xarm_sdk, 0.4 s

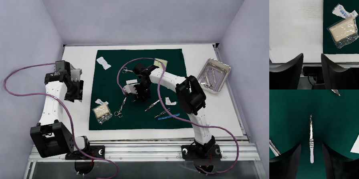R 319 0 19, -15 35 -92, 93 36 -2, 44. L 242 346 152, 28 0 -96, 0 -100 0, 38. Camera -161 42 963, 49 0 -87, -1 -100 0
right.set_servo_cartesian([319.2, 0.1, 19.4, -178.9, -22.4, 110.7])
right.set_gripper_position(439)
left.set_servo_cartesian([242.1, 346.0, 152.3, -180.0, -16.4, 0.1])
left.set_gripper_position(372)

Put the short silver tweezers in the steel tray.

right.set_servo_cartesian([316.8, 5.2, 10.1, -177.8, -24.0, 111.7])
right.set_gripper_position(0)
left.set_servo_cartesian([241.9, 345.8, 152.2, -180.0, -16.4, 0.1])
left.set_gripper_position(377)
